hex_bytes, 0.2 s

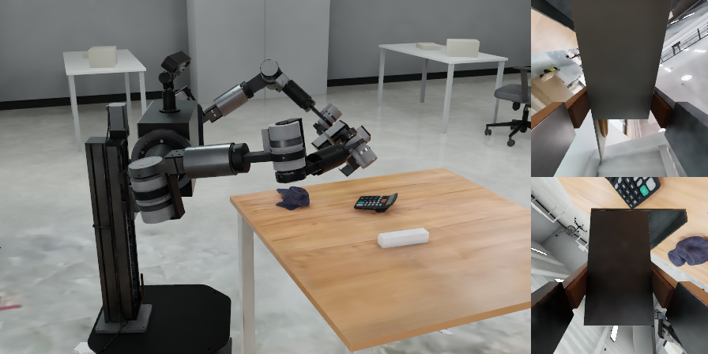R 295 606 1900, 16 47 87, -77 61 -18, 51. L 273 592 1947, 19 -5 -98, 77 -61 19, 51. Base. Head -14 36. Camera 851, 0 34 94, 100 0 0

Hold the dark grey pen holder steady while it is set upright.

82982D81B7AD8049BEDA38378098018A77E3681DB6800800800800800
